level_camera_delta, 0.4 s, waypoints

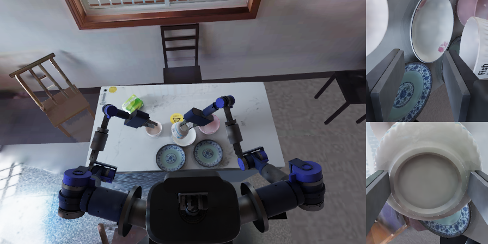R -7 1213 655, -60 80 -1, 80 60 2, 58. L -210 1241 677, 76 65 1, 65 -76 3, 29. Camera 1399, -2 87 49, 100 2 0

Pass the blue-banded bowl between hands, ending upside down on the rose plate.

R489527510502500450494 L456513523499501549499
